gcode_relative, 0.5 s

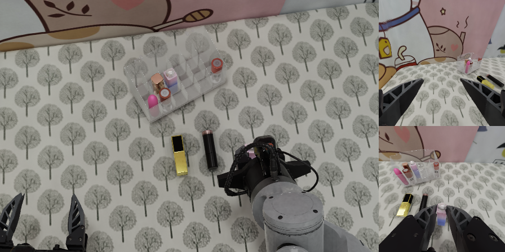R 409 -156 89, 71 0 -70, 0 -100 0, 21. L 363 194 135, 96 -17 -24, -18 -98 -2, 79. Camera 150 -5 952, 35 -5 -93, -15 -99 0

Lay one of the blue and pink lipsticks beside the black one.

T1 G91 G1 X42.0 Y-0.1 Z-26.8 A-0.1 B2.4 C-0.2 S17.8
